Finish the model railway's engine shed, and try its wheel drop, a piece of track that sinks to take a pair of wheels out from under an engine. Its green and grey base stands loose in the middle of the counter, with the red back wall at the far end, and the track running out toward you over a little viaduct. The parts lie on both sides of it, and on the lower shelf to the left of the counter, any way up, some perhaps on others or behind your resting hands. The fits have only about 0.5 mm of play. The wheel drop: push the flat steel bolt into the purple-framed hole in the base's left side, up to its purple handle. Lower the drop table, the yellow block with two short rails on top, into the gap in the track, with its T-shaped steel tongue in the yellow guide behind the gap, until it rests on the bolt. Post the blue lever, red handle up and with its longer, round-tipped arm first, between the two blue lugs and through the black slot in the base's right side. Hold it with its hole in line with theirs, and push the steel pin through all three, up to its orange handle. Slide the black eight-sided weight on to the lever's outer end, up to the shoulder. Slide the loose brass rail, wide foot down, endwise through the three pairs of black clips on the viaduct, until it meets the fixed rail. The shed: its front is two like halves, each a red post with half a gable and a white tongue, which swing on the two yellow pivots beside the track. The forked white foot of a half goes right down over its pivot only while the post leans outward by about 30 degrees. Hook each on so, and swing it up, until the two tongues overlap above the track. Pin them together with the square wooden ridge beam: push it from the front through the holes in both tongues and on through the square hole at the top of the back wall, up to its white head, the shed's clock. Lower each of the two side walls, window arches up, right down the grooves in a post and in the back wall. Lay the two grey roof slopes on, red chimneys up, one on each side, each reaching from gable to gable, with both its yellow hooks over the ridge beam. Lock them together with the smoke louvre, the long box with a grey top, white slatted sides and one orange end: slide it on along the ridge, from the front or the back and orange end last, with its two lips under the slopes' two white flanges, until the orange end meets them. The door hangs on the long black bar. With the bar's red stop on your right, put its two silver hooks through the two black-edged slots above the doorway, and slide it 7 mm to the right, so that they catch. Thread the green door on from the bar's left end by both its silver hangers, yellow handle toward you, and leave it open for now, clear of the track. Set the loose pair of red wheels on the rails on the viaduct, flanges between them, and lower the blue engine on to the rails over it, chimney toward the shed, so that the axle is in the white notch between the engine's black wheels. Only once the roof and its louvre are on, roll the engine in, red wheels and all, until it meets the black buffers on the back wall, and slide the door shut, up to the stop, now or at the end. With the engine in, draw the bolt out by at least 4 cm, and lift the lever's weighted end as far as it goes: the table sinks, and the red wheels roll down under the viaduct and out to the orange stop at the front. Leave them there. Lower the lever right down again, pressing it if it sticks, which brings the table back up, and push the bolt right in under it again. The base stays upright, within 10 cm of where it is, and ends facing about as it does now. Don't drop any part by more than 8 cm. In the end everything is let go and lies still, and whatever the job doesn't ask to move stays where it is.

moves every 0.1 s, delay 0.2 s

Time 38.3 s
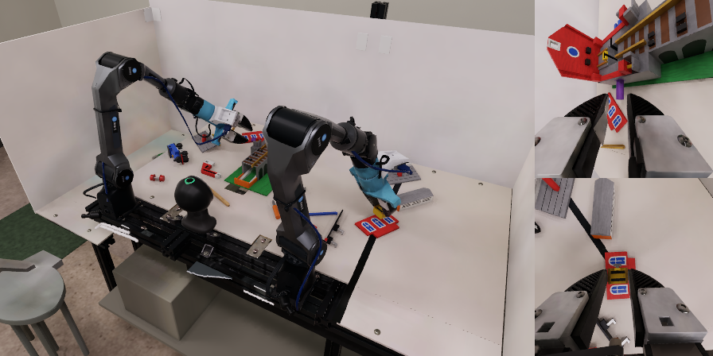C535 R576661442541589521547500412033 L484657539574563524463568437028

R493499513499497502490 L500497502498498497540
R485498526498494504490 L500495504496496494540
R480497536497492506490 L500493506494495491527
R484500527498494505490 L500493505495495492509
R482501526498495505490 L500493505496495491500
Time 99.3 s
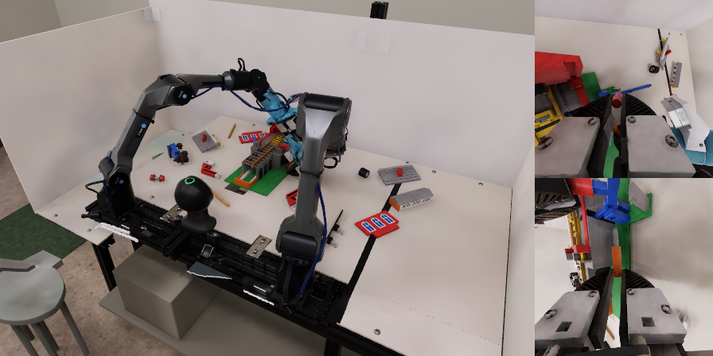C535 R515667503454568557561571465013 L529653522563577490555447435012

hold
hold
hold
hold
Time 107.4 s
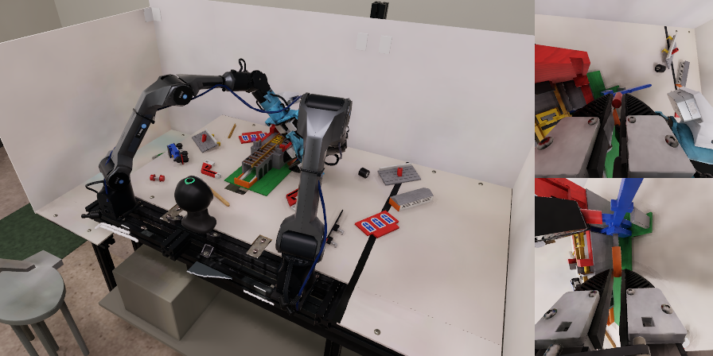C535 R517666508456567559560572464013 L528655523560580493557451434012

R502500503
R502500503
R502500503
R502500503
R502500502
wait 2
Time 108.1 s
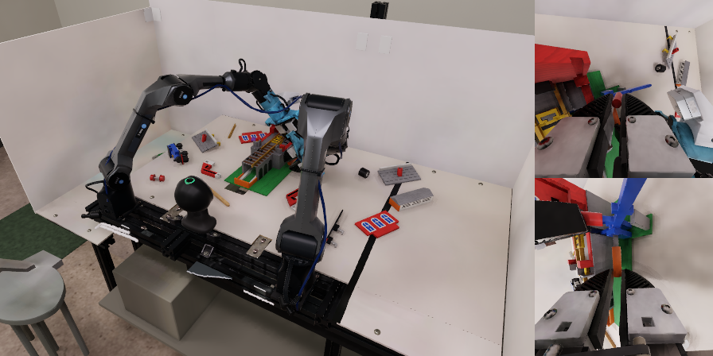C535 R517666508455567559560572464013 L527655523560580493557451434012

hold
R501500502
R503499505
R503499505
R504499506
R504499505
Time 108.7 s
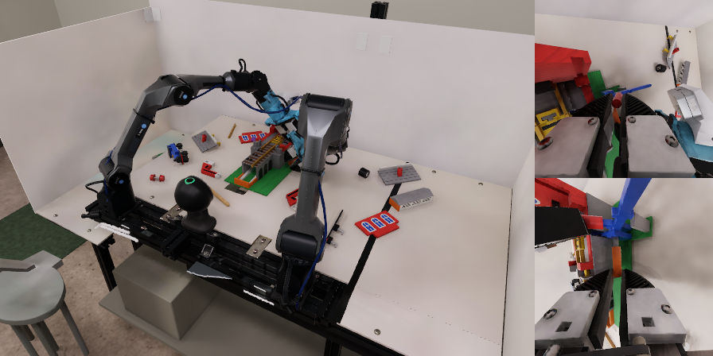C535 R518667509456567560560572464013 L527655523560580493557451434012

R503499503
R502499503
R502499503499498501490
R502499502
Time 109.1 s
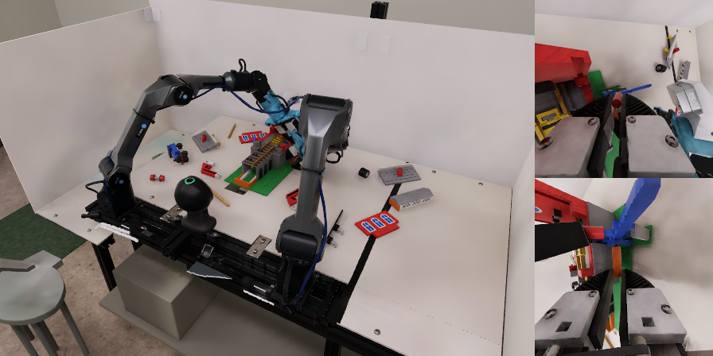C535 R519667511457567560560571464013 L527655523560580493557451434012

hold
hold
hold
hold
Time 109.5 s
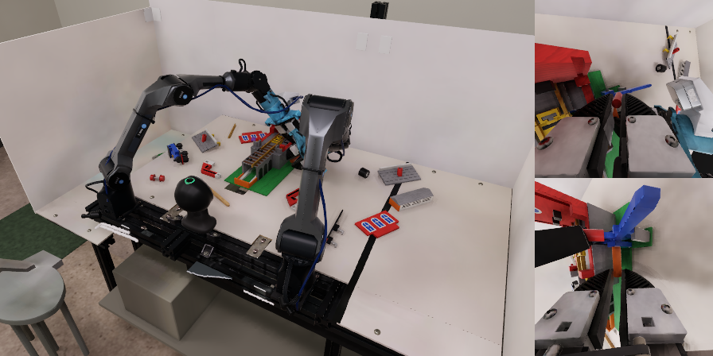C535 R520666512455567559560572464013 L527655523560580493557451434012

hold
hold
hold
hold
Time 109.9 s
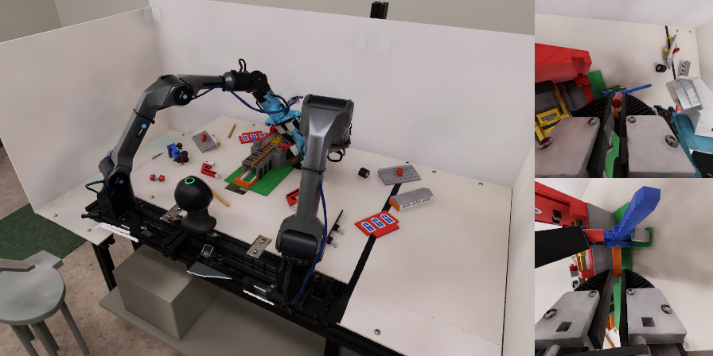C535 R520666512455567559560572464013 L527655523560580493557451434012

R500500500500501500515
R500500500500501500515
R500500500500501500511
R498501498
R497502497
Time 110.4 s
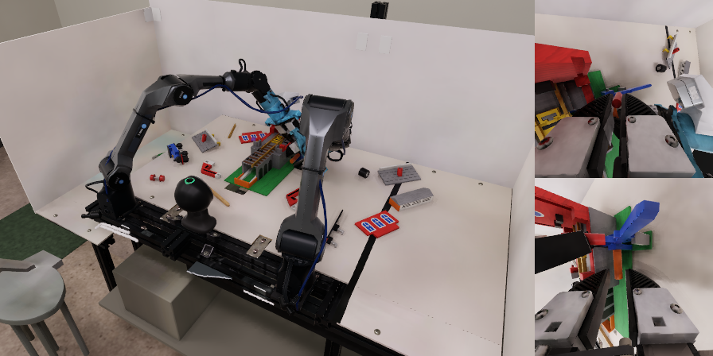C535 R520666513456567560560572464025 L527655523560580493557451434012

R498501497
R498501497
R503493489
R509485482
R514471477
R516462476
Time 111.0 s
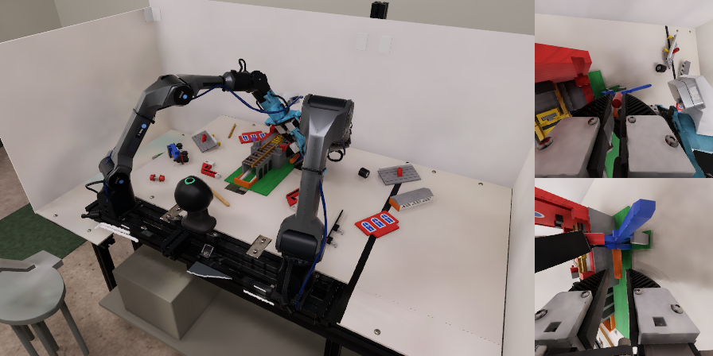C535 R521665512456567560559572463026 L527655523560580493557451434012

R510473482
R504486489
R500495496
R500497498
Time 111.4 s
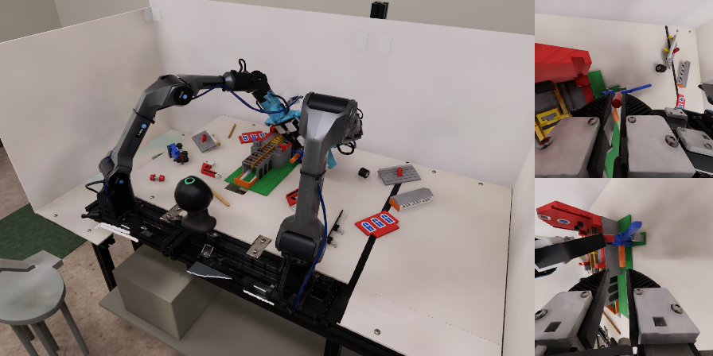C535 R525656506456567560559572463026 L527655523560580493557451434012

R500497499
R500497499
R501497499
R501498500
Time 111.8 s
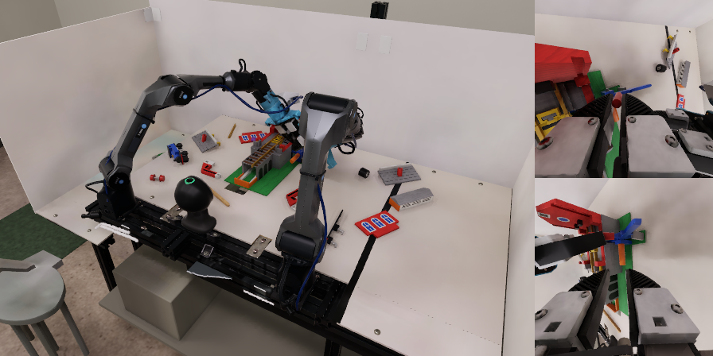C535 R525656505455567559559572463026 L527655523560580493557451434012

hold
hold
hold
hold
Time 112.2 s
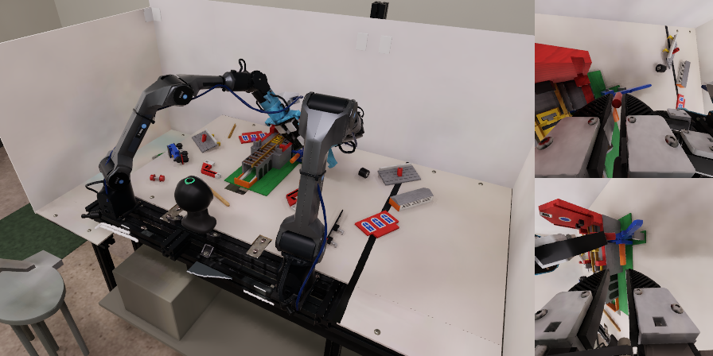C535 R525655505455567559559572464026 L527655523560580493557451434012

L500500499501500501490
L501501499502500504490
L502501498503500505490
L502500498503500506490
L502501499503500507490
L502501499503500507490
L502500498504500507490
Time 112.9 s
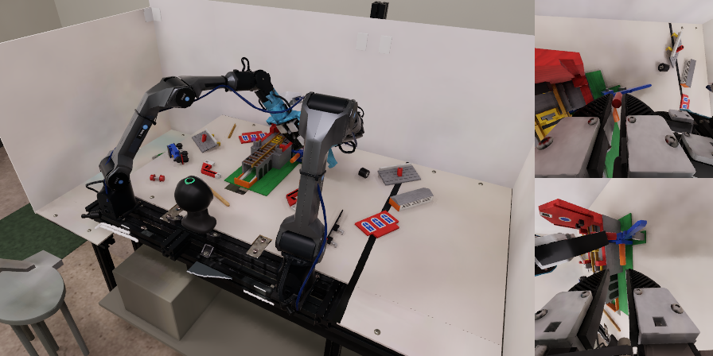C535 R525655505455567559559572464026 L528655523557582495559455433012

L502500498504500507490
L501500499503499504490
hold
hold
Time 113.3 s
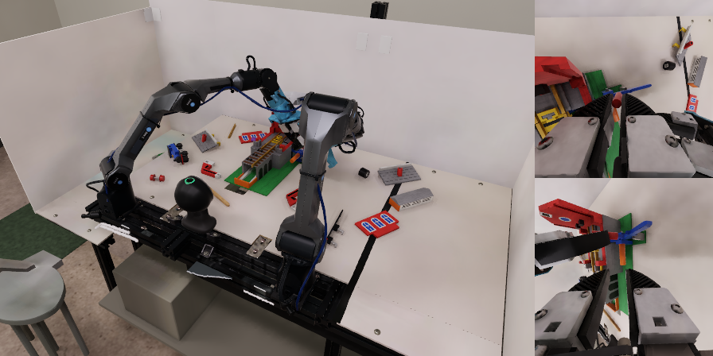C535 R525655505455567559559572464026 L529656522550587498562463431012

hold
hold
L500500500500500501514
L500500500500500501513
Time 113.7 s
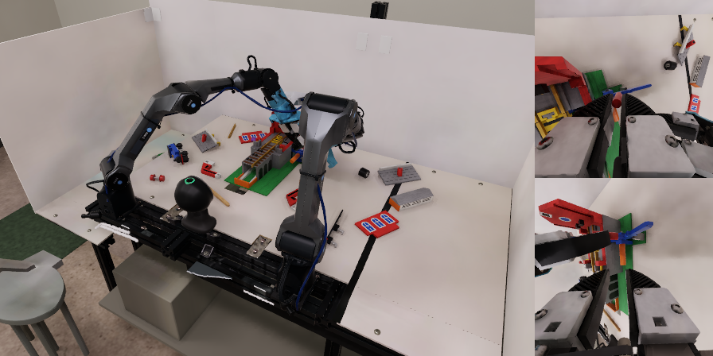C535 R525655505455567559559572464026 L529656522549587499563464431012

L499501500500500501509
L497506500
L496507500
L496506500
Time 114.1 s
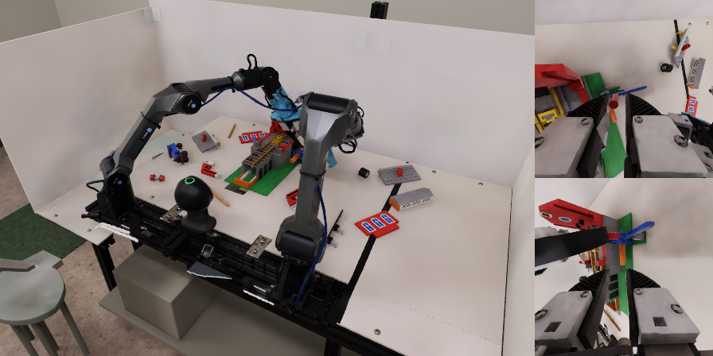C535 R525655505455567559559572464026 L530654522551586500562464431023

L490495500
L485483501
L478473506503499500540
L473464511505498498540
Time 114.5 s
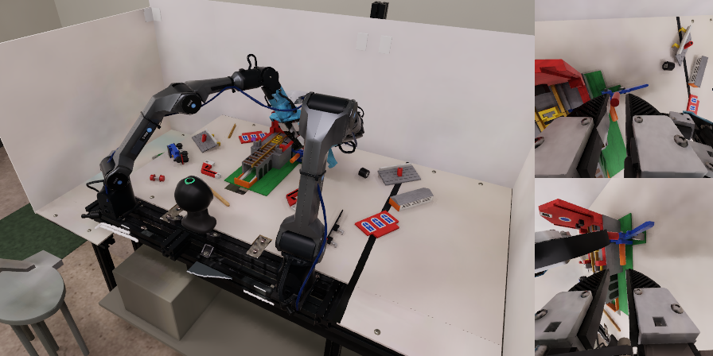C535 R525655505455567559559572464026 L529654522549587499563464431023

L475466514506498497532
L474467516508498496514
L473468516509498496505
L470467517510498496500
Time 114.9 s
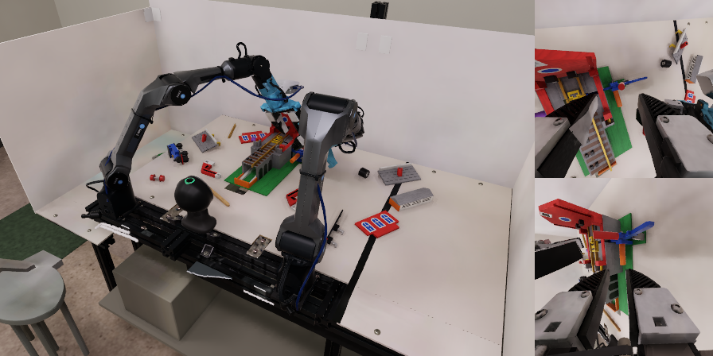C535 R525655505455567559559572464026 L521645523549587502564467430067

L480475513507498496500
L478476511508498496500
L473475511508498496500
L467473511510498497500
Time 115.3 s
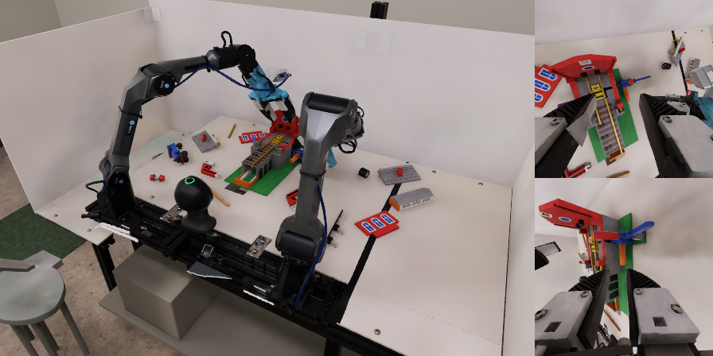C535 R525655505455567559559572464026 L512636526551586510564470429069

L477477510508499497500
L488485509506499497500
L496493506503499498500
R507504501501504492518 L499497504
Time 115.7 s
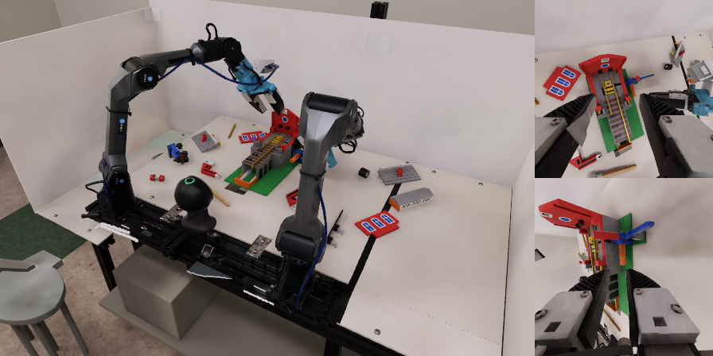C535 R525655505455567559559572464026 L504629528552584517565474428069

R514508503502507485518 L500496504
R522512502503511480510 L500496504
R524515501502513479500 L500496504
R527516498502513478500 L500497503
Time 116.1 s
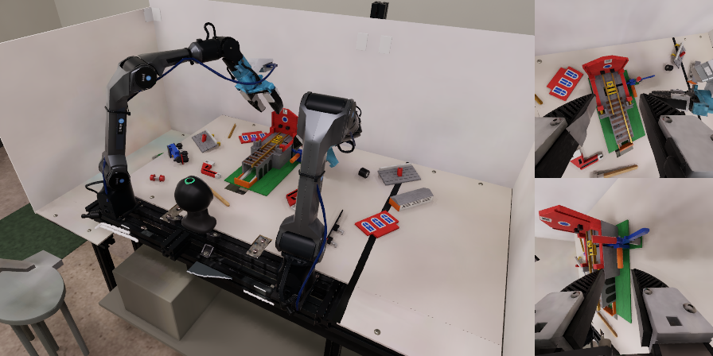C535 R527655505461569561562569463042 L503629528552584517565475428069

R528515496502513478500 L500498501
R530514492501513478500
R531513490501514477500
R532511487501514477500
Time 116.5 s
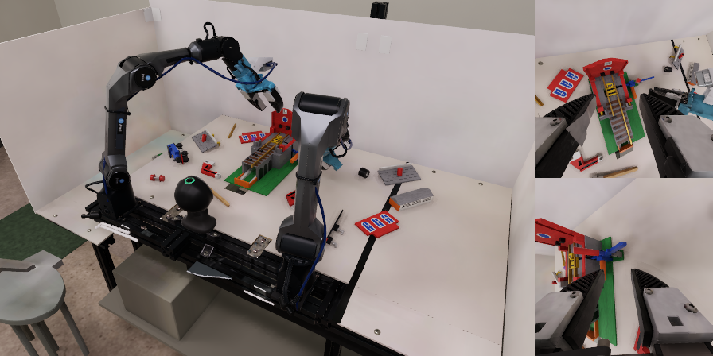C535 R536660505490573567572552454044 L503628529553583518565475428069

R532510485501514477500
R533508482500514478500
R534505481500513477500
R534502479500513477500
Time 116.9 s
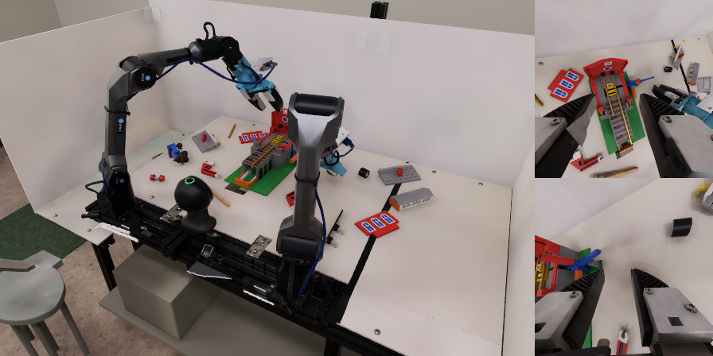C535 R546664501518572567575534443044 L503628529553583518565475428069

R534499479500513477500
R532496480501513478500
R529495482501511480500
R523496485501509484500
